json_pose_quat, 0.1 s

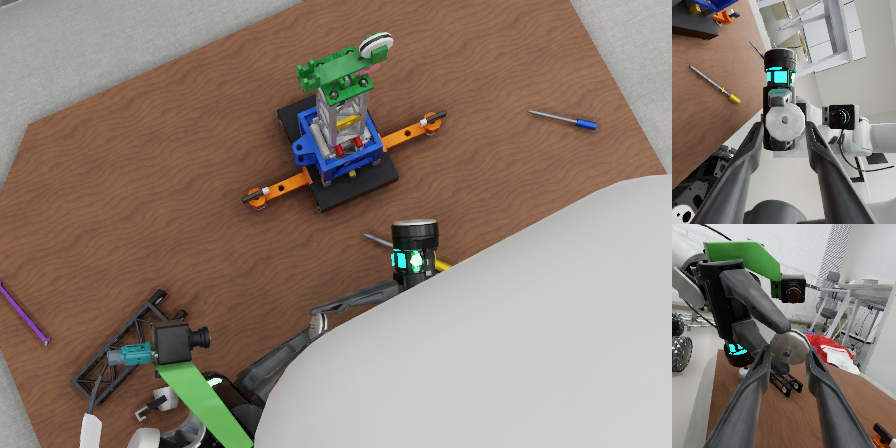R 182 36 141, 27 90 34, 90 -36 23, 23. L 182 56 146, 29 -95 -13, -33 -23 92, 29. Camera 151 45 817, 15 -8 -99, -45 -89 0
{"right": {"position": [0.182, 0.036, 0.141], "rotation": [0.403, -0.416, -0.397, -0.712], "gripper": 0.023}, "left": {"position": [0.182, 0.056, 0.146], "rotation": [0.621, 0.751, -0.038, 0.222], "gripper": 0.029}}

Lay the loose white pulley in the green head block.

{"right": {"position": [0.182, 0.035, 0.141], "gripper": 0.000}, "left": {"position": [0.177, 0.070, 0.147], "rotation": [0.619, 0.753, -0.037, 0.221]}}
